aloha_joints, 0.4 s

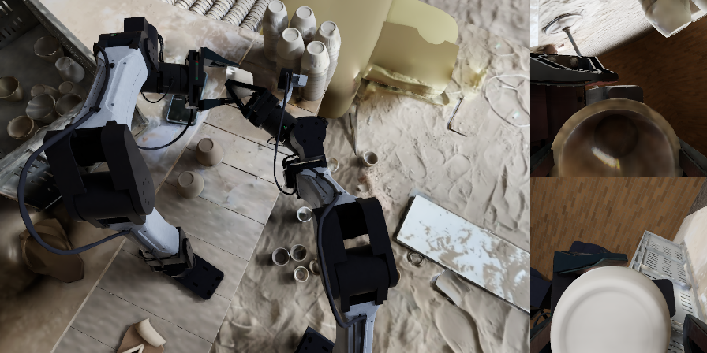R joints 43 131 78 70 -41 80, 346 269 206, 7 97 22, 38 18 -91, 79. L joints 38 98 79 -67 72 -67, 349 279 214, 60 -74 -31, 78 45 44, 67. Camera 48 13 785, 28 17 -94, 53 -85 0
[0.662, 1.713, 1.374, -1.162, 1.258, -1.165, 0.68, 0.757, 2.279, 1.361, 1.213, -0.718, 1.398, 0.80]

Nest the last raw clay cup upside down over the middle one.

[0.662, 1.713, 1.374, -1.162, 1.258, -1.165, 0.65, 0.758, 2.287, 1.394, 1.201, -0.699, 1.393, 0.75]
